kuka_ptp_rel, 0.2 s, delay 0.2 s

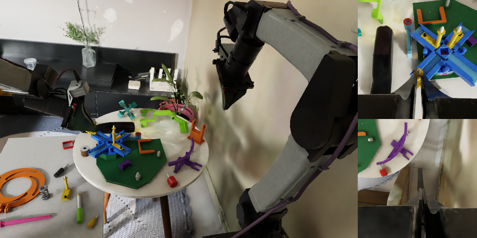R joints 2 78 85 -72 1 1, 270 -302 238, 42 0 -91, 1 -100 0, 1. L joints -15 124 85 -24 65 62, 411 55 77, -5 -93 -37, -100 6 -3, 6. Camera -269 -20 560, 80 -24 -55, -21 -97 11

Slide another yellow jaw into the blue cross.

R: GRIP(2.0)
L: PTP_REL {A1 0.03, A2 0.13, A3 0.16, A4 0.10, A5 0.02, A6 0.02}
L: GRIP(0.0)
